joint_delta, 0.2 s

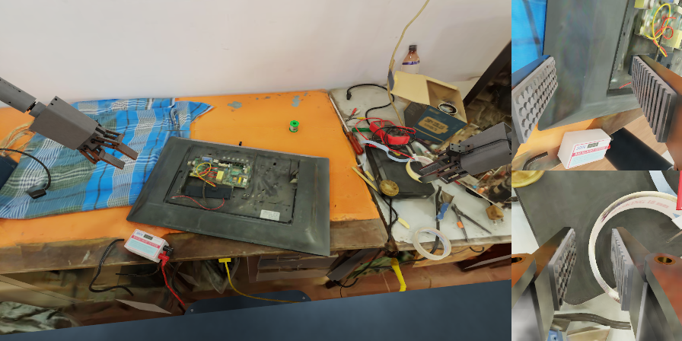R joints -108 55 137 -105 83 104 -59, 427 -539 72, 22 36 -91, 87 -50 1, 24. L joints 40 54 -61 -82 -96 82 -38, 511 297 129, -6 -59 -81, -3 -81 59, 51. Torso joints 26. Base. Head -6 53. Camera 61 -5 634, 60 -6 -80, -10 -100 1

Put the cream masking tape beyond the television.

R500508488504490489492501 L500500500500500500500503 B500500500 E500499
